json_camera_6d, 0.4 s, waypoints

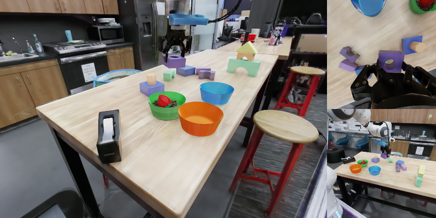R 47 -207 692, -3 88 48, -93 15 -33, 74. Camera 266, -1 -87 -49
{"arm": {"position": [0.047, -0.207, 0.692], "rotation": [0.363, 0.458, -0.811, -0.931, 0.152, -0.331], "gripper": 0.074}}

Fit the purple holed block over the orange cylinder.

{"arm": {"position": [-0.050, -0.184, 0.605], "rotation": [0.343, 0.445, -0.827, -0.939, 0.177, -0.294], "gripper": 0.033}}
